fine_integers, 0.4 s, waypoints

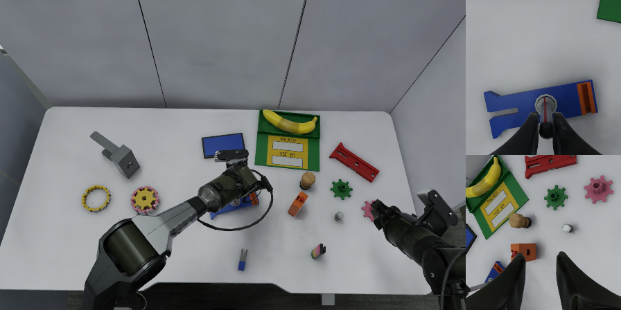R 238 -296 267, 60 4 -80, -55 -70 -45, 24. L 352 13 107, 27 2 -96, 11 -99 1, 12. Camera 17 27 952, 46 0 -89, 3 -100 2
23759,-29646,26715,-25401,10377,-8258,2390,35188,1279,10655,-30983,-1655,-4342,1152

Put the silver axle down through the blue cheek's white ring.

23818,-29578,26674,-25404,10372,-8292,2410,35227,1266,10082,-30999,-1793,-4295,0
